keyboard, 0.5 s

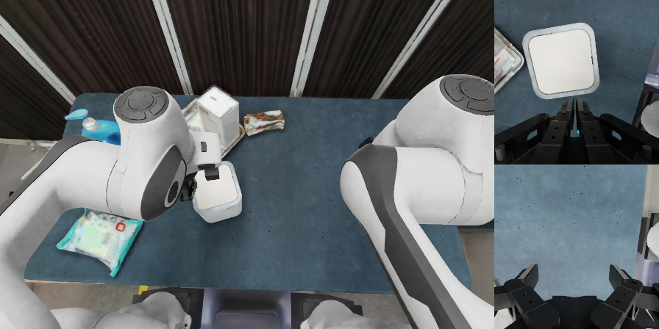R 256 575 195, 1 100 1, -4 1 -100, 85. L -139 612 207, 0 100 0, 13 0 -99, 4. Camera 893, -1 92 39, 100 1 0

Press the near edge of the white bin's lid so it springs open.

L> d25 f24 s2 q4 x4
